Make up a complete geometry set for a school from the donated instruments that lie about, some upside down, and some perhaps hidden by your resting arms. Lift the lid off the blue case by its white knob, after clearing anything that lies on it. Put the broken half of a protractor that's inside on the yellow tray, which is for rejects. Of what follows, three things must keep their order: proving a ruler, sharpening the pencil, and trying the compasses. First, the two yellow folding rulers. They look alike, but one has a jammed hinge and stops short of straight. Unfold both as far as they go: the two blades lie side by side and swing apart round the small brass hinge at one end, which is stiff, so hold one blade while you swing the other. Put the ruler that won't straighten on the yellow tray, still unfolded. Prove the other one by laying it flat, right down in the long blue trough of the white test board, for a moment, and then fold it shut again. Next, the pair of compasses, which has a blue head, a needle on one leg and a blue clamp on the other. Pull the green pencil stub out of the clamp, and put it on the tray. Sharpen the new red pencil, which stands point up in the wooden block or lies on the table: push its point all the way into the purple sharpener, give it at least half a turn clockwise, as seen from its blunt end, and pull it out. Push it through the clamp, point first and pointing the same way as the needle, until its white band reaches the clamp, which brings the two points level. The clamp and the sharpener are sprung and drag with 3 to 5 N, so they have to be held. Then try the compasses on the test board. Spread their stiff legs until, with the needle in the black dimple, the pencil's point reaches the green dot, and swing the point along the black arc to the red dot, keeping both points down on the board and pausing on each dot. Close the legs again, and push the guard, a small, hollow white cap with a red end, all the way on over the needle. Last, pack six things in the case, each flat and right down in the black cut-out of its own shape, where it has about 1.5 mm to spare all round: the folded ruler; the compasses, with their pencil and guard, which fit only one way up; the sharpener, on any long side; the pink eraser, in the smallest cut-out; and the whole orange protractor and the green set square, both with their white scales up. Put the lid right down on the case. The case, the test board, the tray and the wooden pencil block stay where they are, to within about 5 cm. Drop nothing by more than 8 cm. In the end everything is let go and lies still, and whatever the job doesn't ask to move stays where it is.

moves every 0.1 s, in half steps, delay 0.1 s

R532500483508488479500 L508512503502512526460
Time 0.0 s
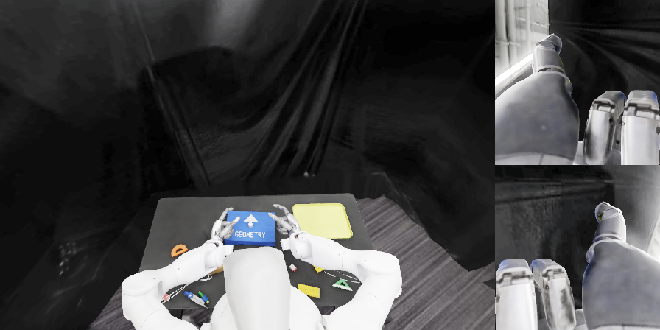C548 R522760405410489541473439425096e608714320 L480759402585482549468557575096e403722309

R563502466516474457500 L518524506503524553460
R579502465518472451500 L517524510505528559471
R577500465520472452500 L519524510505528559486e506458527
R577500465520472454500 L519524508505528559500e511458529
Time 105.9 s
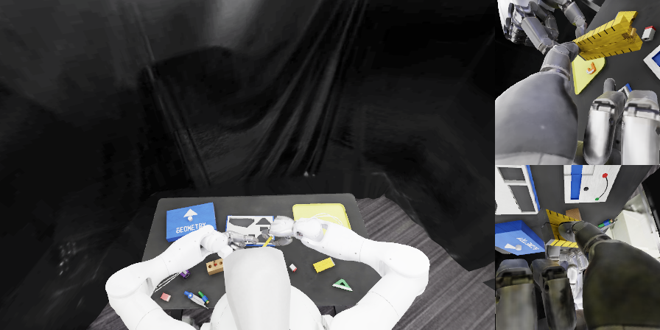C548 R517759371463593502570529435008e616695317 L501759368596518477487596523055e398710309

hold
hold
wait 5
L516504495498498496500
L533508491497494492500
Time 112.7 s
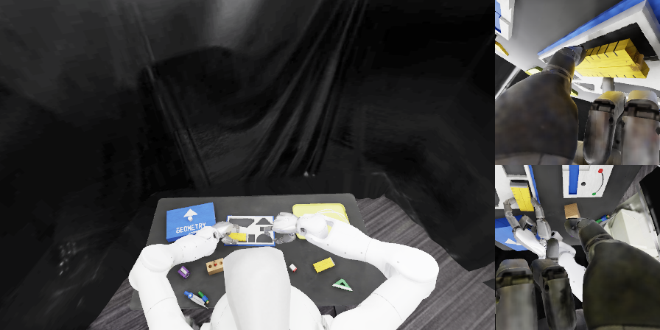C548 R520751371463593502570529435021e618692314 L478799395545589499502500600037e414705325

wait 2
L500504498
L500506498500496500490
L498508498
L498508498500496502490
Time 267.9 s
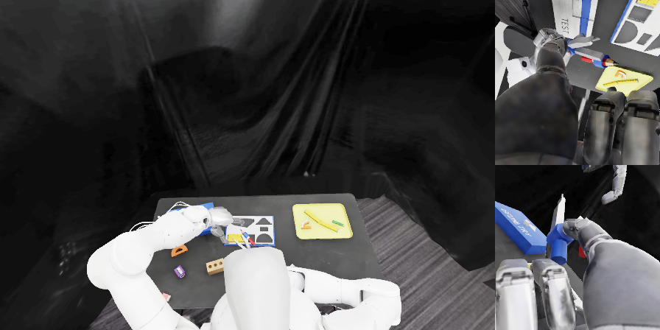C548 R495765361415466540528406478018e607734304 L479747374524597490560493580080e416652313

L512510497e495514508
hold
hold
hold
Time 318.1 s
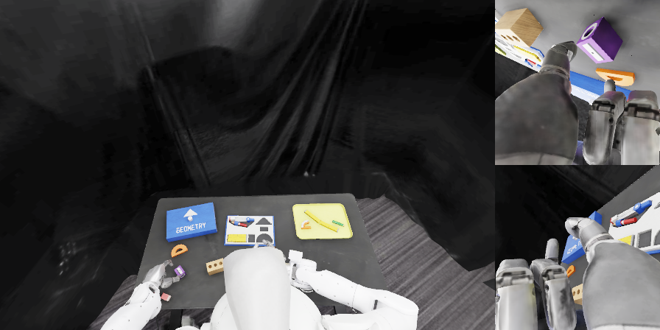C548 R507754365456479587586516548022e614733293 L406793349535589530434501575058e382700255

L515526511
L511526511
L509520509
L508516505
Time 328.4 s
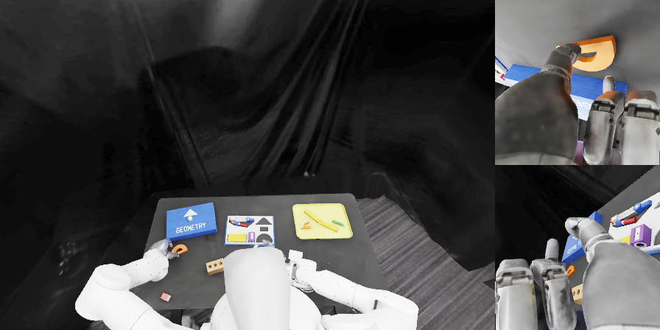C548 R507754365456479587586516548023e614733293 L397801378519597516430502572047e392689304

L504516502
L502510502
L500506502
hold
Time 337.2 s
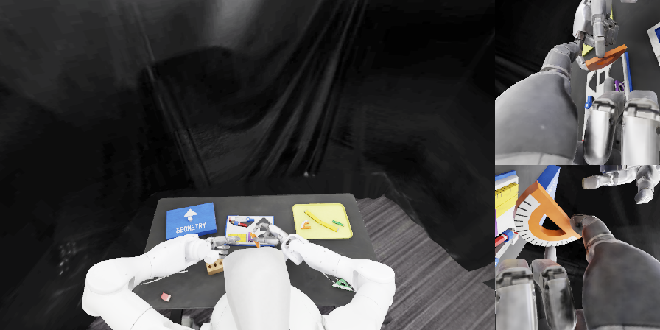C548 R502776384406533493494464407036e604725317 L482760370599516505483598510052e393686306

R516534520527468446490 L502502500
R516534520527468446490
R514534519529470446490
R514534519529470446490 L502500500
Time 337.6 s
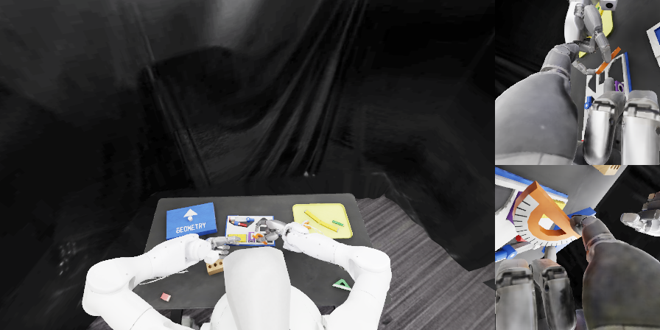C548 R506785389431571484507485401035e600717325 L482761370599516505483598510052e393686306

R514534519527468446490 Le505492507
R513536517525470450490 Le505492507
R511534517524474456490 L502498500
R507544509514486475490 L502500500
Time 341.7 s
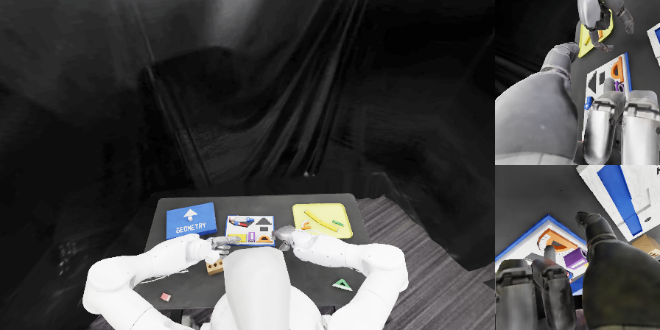C548 R532794379480598497515500401046e610706321 L482761370599516505483598510052e394685307

R604502441501518492500
R604502441499518492500
R604502441499518492500
R606502441501518492500
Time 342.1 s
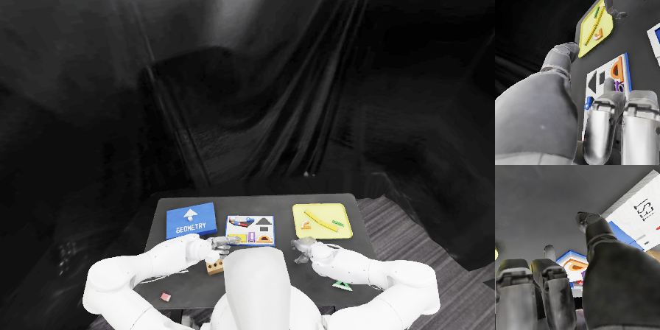C548 R554794366486599499502499400046e623701305 L482761370599516505483598510052e394685307

R604502441501518492500
R604502441499518492500
R604502441499518492500
R602502439501518492500
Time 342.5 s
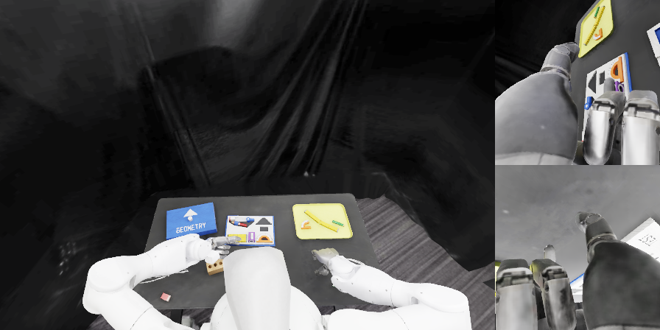C548 R577795353492600500488499401046e630695286 L482761370599516505483598510052e394685307

R602502439501518492500
R602502439499518492500
R602502439499518492500
R559500465500510496500
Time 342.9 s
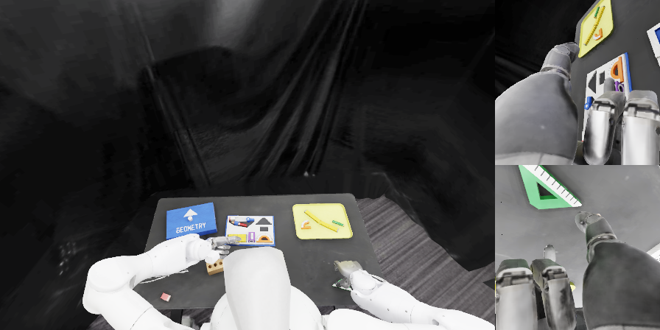C548 R599795339498600501475500403046e632689270 L482761370599516505483598510052e394685307

R515500491
hold
hold
hold
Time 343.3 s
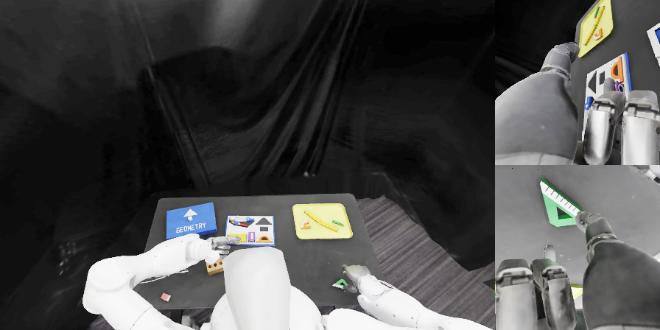C548 R604795337499600501473501404046e631687267 L482761370599516505483598510052e394685307

R500516500498500500500
R498532498496500500500
R498534498
R500532500
R500524500
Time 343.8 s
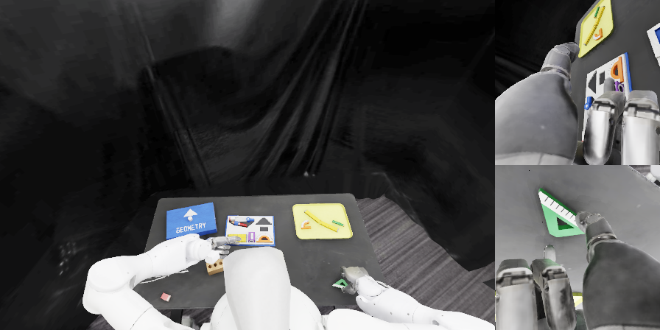C548 R604801336499600499473499404047e632689271 L482761370599516505483598510052e394685307

R498516500
R500510500
R500506500
hold
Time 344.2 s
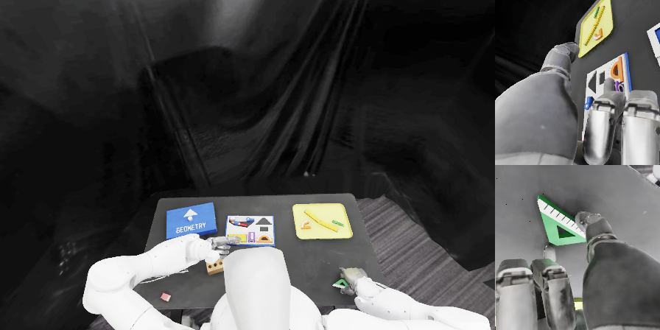C548 R603804336499600499473499404047e632691274 L482761370599516505483598510052e394685307

hold
hold
hold
R502502500500500500460
R502502500500500500460
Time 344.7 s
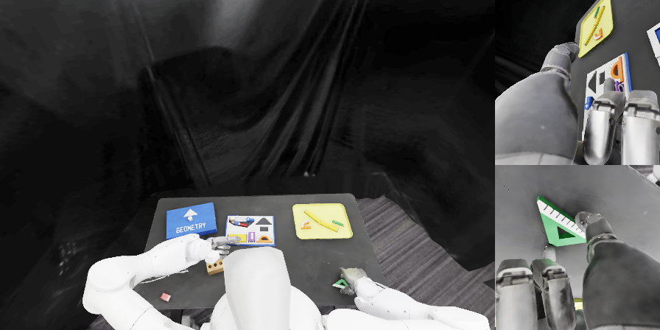C548 R604805336499600499473499404041e632691275 L482761370599516505483598510052e394685307

R498500500500500500467
R498500500500500500467
R500500500500500500467
hold
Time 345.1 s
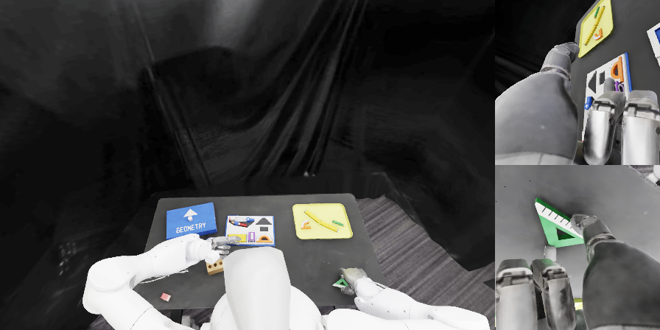C548 R603805336499600499473499404036e632691274 L482761370599516505483598510052e394685307

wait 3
R500486500
R500470500
R484458519
R467454533500498500490
R440472559500494500490
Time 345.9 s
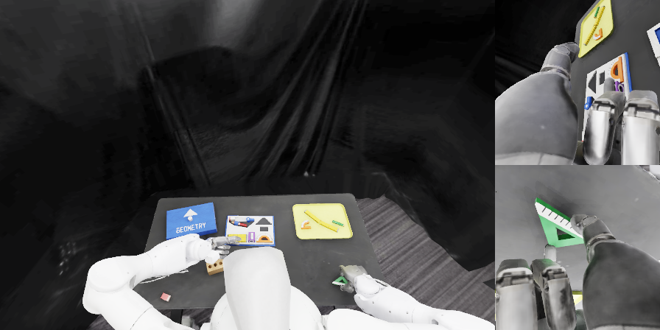C548 R601798339499600499473499404036e632690273 L482761370599516505483598510052e394685307

R419490577500492500490
R410494582502492500490
R412496582502492500490
R410496582500492500490
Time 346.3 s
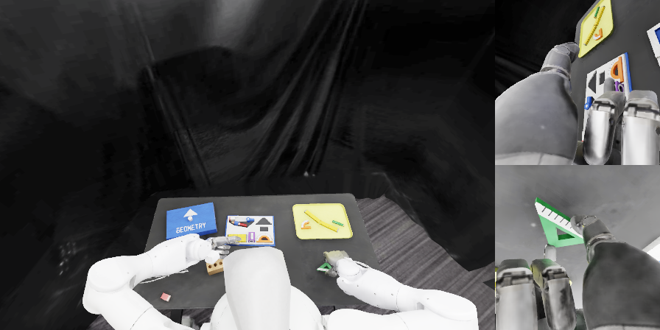C548 R584795354500600499478499402036e630695286 L482761370599516505483598510052e394685307

R410496582500492500490
R410496582502492500490
R410496580502492500490
R410496580500492500490
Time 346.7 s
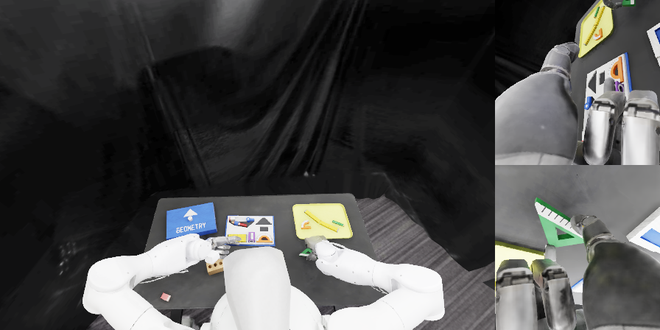C548 R565795372500600499483499401036e622702306 L482761370599516505483598510052e394685307

R410496580500492500490
R408494582500492500490
R408494580500492500490
R408496580502492502490
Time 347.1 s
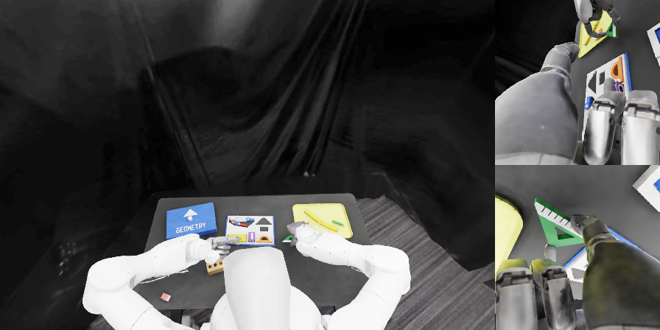C548 R547794390500600499489499401036e608707323 L482761370599516505483598510052e394685307

R408496580502492502490
R409494578500492500490
R407494578500492500490
R415500571500492500490
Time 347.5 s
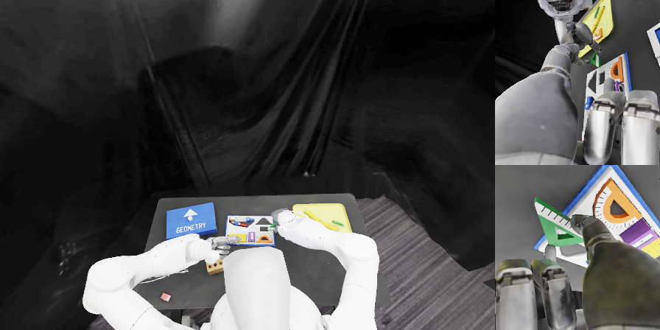C548 R530794406500600499493499400036e591710334 L482761370599516505483598510052e394685307

R424504561500494500490
R453524536
R479544510
R496530502
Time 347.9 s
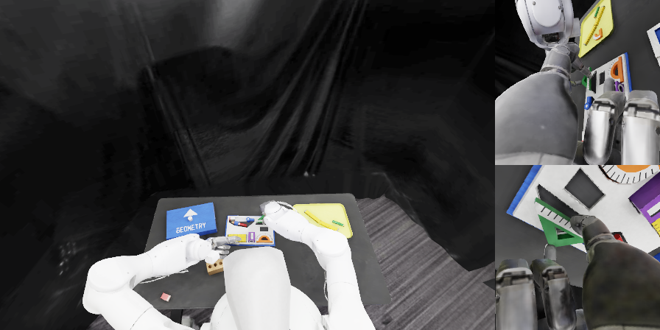C548 R516797419500600499497499400036e570714339 L482761370599516505483598510052e394685307

R496506500
hold
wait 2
R500502500500500504490
R500506498497502506490
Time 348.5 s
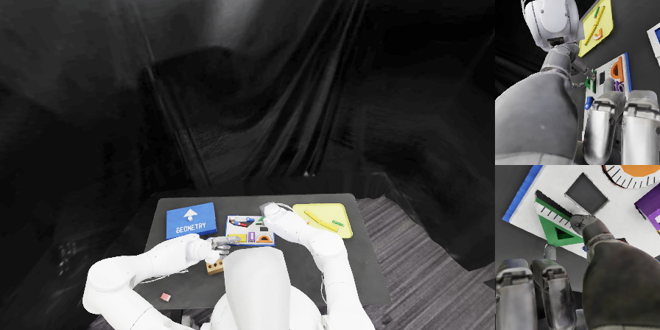C548 R515800419500600499497499400036e567716339 L482761370599516505483598510052e394685307

R502508496498504504490
R500506498
R500506500
R498504500
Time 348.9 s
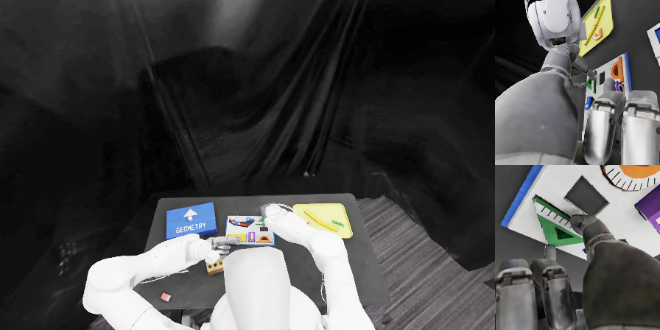C548 R515801418498600498496498400036e568717339 L482761370599516505483598510052e394685307

R498504500
R500506500
R500504500
hold
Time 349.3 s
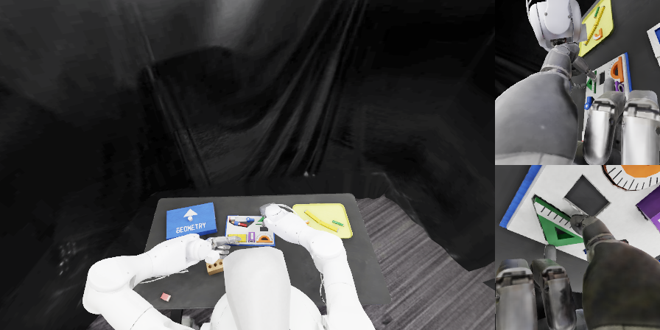C548 R515802419497600498495498400036e567717338 L482761370599516505483598510052e394685307

hold
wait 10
R500502498500500500515
R500500498500500500515
R500500498500500500513
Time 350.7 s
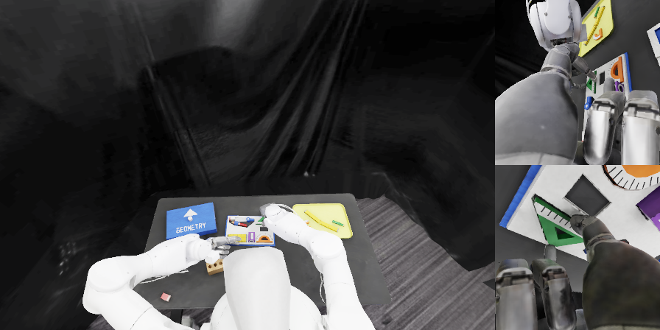C548 R515802419497600499495499400039e567717338 L482761370599516505483598510052e394685307

hold
hold
hold
R500488500 L453508484513516511479
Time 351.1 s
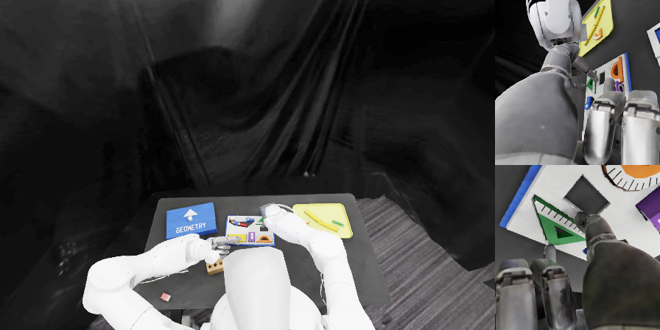C548 R515802418497600499496499400045e567717338 L482761370599516505483598510052e394685307

R502472500 L407514465526534522479
R504478500 L391516462530536527493
R502490500 L393516462530536527500
R500494500 L393516462530536527500
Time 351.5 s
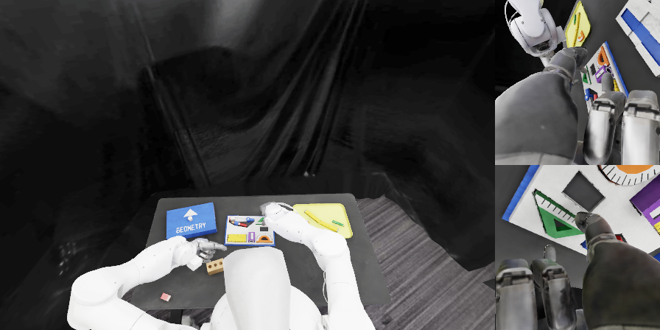C548 R515798418497600499496498400045e570715339 L463764363593533486473590533033e388683296

R500494502 L393518460532538527500
R502494500 L397522459534538527500e480508434
R502492500 L397524459534540527500e482518430
R502492502 L401526459536542529500
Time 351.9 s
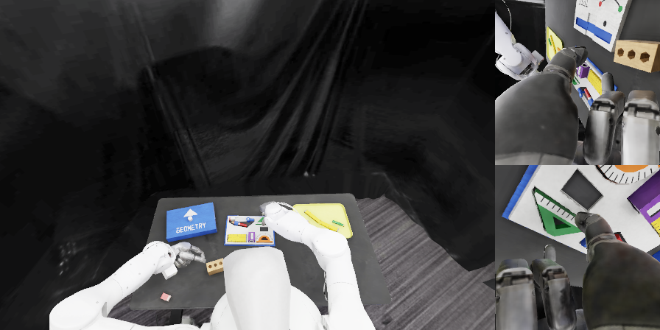C548 R515797418497600499496498400045e570715339 L440769353577558472470571563033e382685280

R500494500 L404532455536542529500
R500492500 L412536454536544529500
R500490500 L420538455537544529500
R502490500 L424544453539546532500
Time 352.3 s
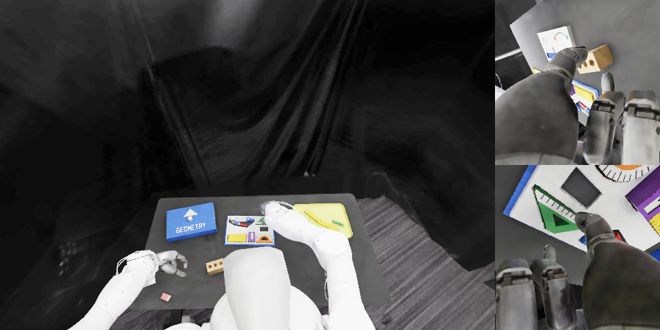C548 R515796418497600499496498400045e571714339 L422775345553578468480548585033e380698263

R502492500 L424552447539546534500e521538426
R502494502 L431554444537548533500
R500494502 L443552447535546533500
L448552451535544531500
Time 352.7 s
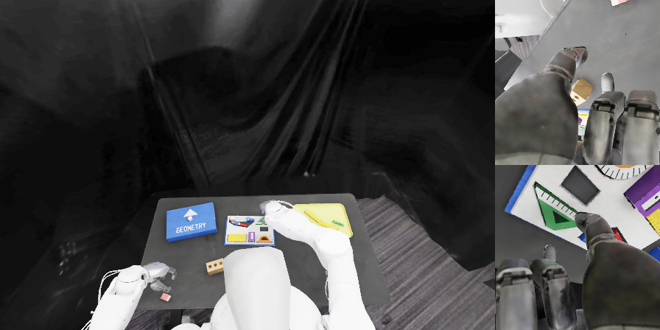C548 R515794418497600499496498400045e572713339 L405786333518597484508515599033e385708246

L450554449536544529500e505470468
L473532469518524518500e497468490
L495508490502506504500
hold
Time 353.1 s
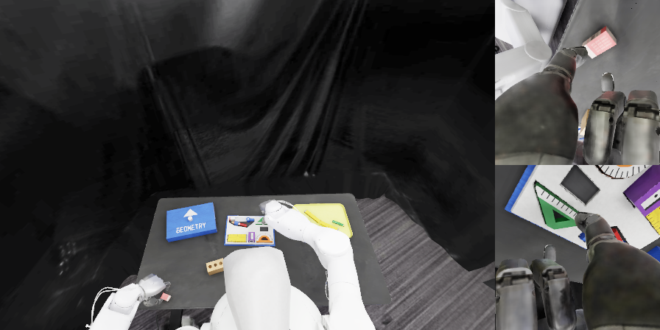C548 R515794418497600499496498400045e572713339 L397794326499600500530500595033e386705240

hold
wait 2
L502518498498502500500
L502534498494504499500
L502534500e479472550
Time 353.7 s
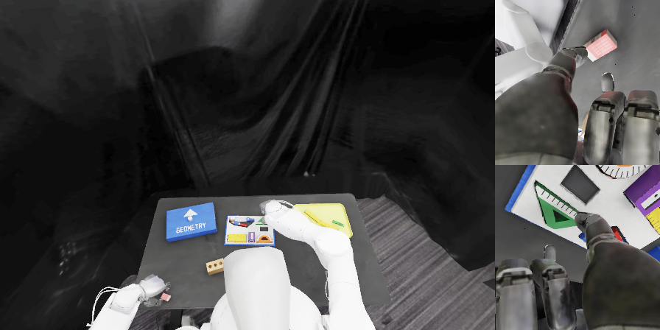C548 R515794418497600499496498400045e572713339 L397797325500600499532501595033e385705242

L502530502e482468549
L500524498
L500516498
L500510500
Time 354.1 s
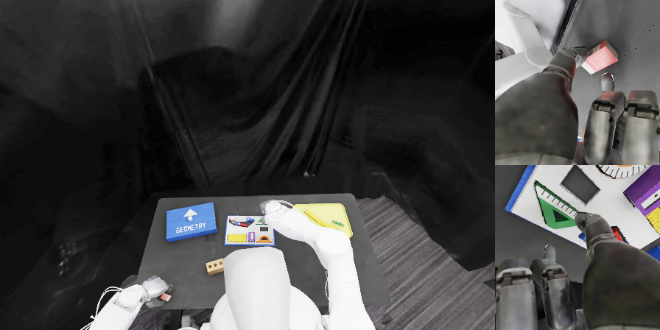C548 R515794418497600499496498400045e572713339 L397803325500600498532502595033e382701250

L500506500
Le497490512
Le497490510
hold
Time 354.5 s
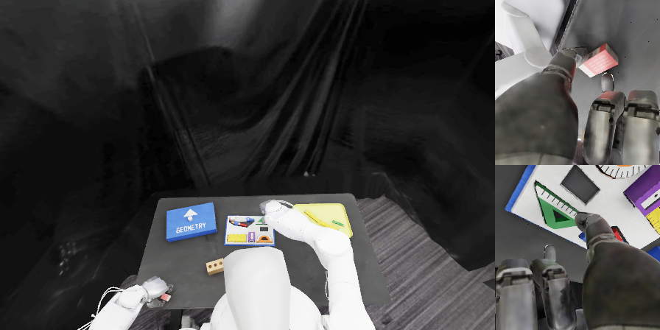C548 R515794418497600499496498400045e572713339 L397804325500600498532502595033e382700252

hold
hold
L500500502500500500467
L500500502500500500467
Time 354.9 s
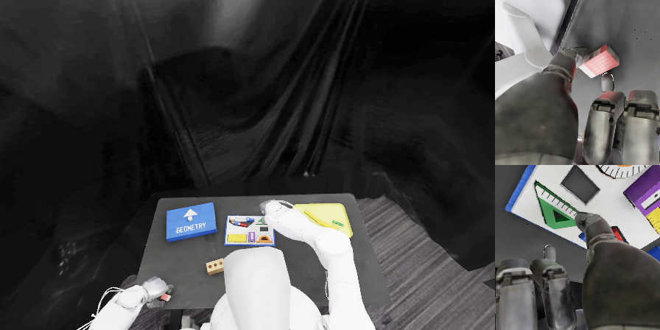C548 R515794418497600499496498400045e572713339 L397804325500600498533502595026e382699252

L500500500500500500483
L500500500500500500483
L500500500500500500483
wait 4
R513494491500498502500 L500486500
R526488482 L500470500
R531488485502498502500 L517456512
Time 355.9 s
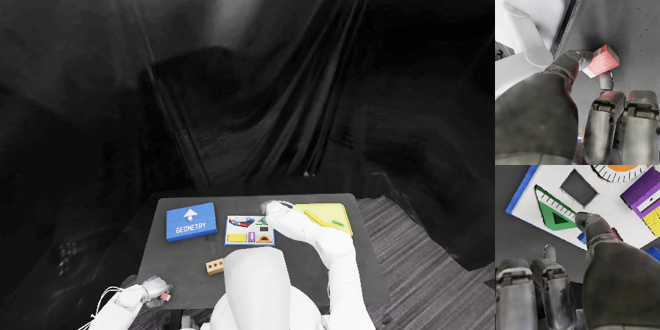C548 R517793417497600498497498400045e575712339 L397802326500600498533502595020e382699251

R530488485502496504500 L536446525500496500490
R530488483 L564458544500494500490e494488520
R530488483500496502500 L587472560500494500490e485482557
R530488483502496502500 L595478563500494500490
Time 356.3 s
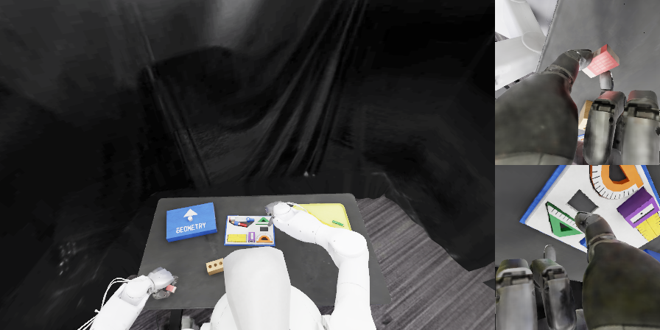C548 R523790413494600499499499400045e585710337 L408792333500600498529502596020e382699251

R530486483502496502500 L595478565500494500490
R530488483502496502500 L595480565500494500490
R530488483502496504500 L595482565500494500490
R530488481 L597484563500496500490
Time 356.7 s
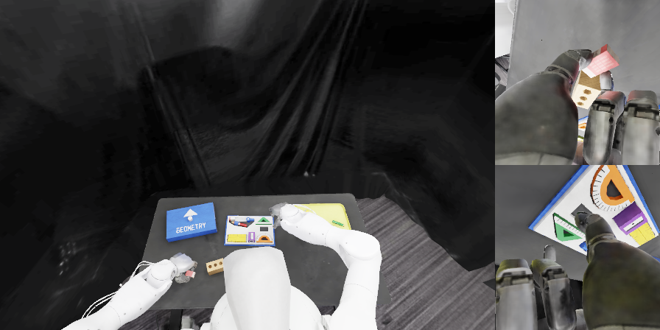C548 R529787409492600500502500400045e593707334 L429788348500600498524502597020e381695270

R530488483500496502500 L599486563500496502490
R530488483500496502500 L599490565500494502490
R528486482502496504500 L597494565500494500490
R528488482502496504500 L599498563500496500490
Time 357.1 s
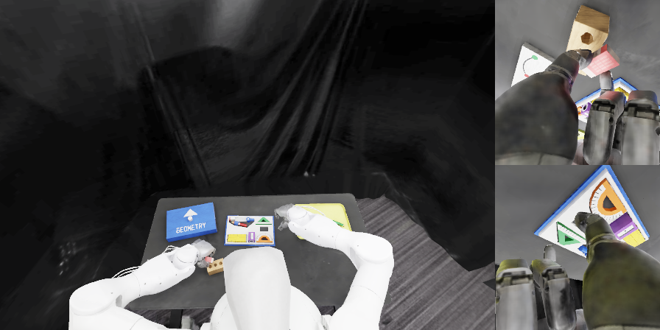C548 R535784405490600500505500400045e600705330 L450785362500600498519502598020e387692295

R530488483502496502500 L599500563500496500490
R530488483502496502500 L599502563500494500490
R530488481500496502500 L599504563500494500490e584502588
R528488480500496502500 L599508563500494500490e591502583
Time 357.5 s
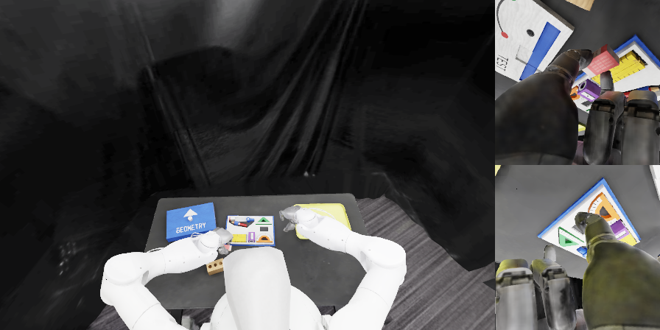C548 R541781401488599500508501400045e607702325 L471785376500600499514501599020e401694316

R528488482502496504500 L601508565500494500490
R530488483 L601514561500496500490
R530488481500496502500 L599516561500496500490
R528486480500494502500 L599516561498494500490
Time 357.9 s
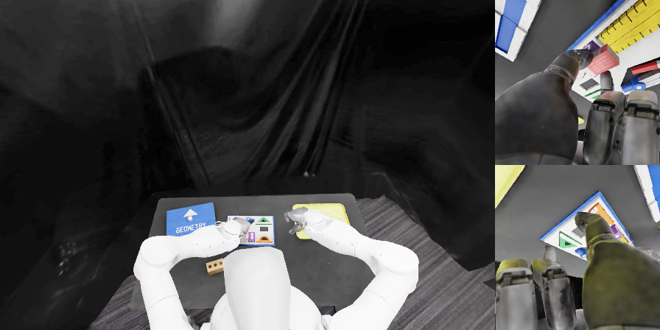C548 R547779397486599500510502401045e613700319 L492787391500600499509501600020e422697330

R528488482502496502500 L599518559500494500490e619520535
R528488482502496504500 L592522552500496500490e616522523
R530488481 L582522548500496500490
R530488481502496502500 L548538524
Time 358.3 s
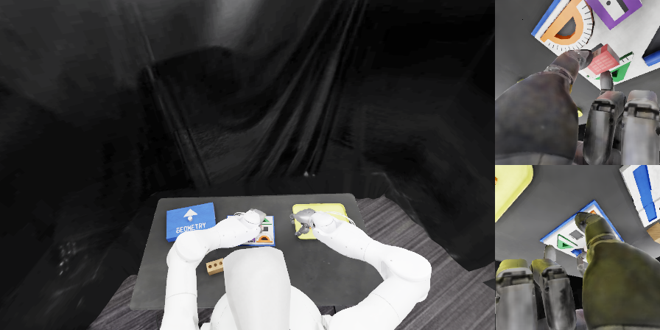C548 R553776393483599501514503401045e618698314 L511791405500600499504501600020e444703336

R528488480 L522550504
R517494489 L506532501
R504500498 L504508498
hold
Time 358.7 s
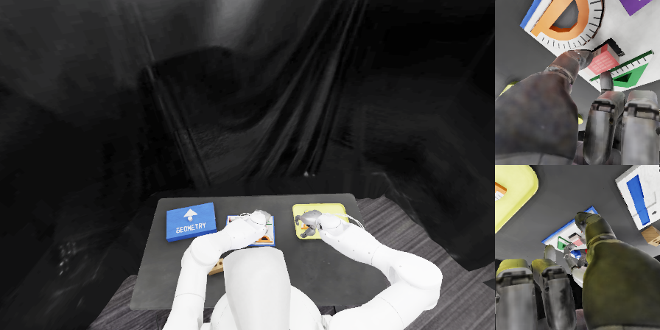C548 R558774390483598501515504401045e621697309 L516799407500600498503502600020e454710335

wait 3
L498502502
L498504502
L498506502
L498506502502500498490
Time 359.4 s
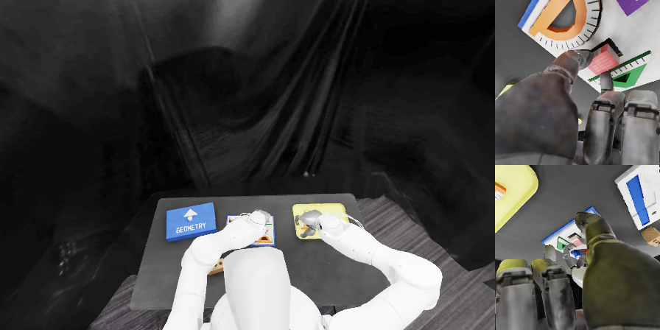C548 R558774390483598501515504401045e621697309 L515799407500600499503501600020e454710335

L500504502
L500506500
L500508500
L500504500
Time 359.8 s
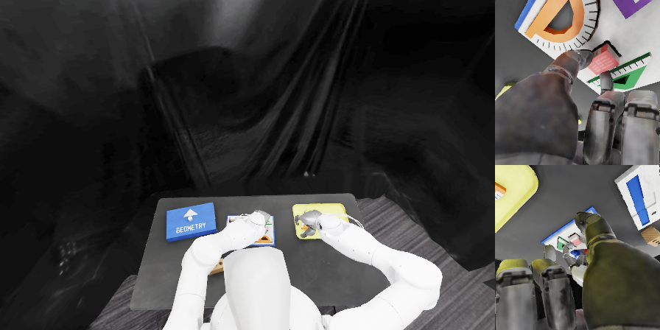C548 R558774390483598501515504401045e621697309 L515800407501600500503500600020e454711335

L500502500e494514495
L500504500e496516496
L498508500
L500504500
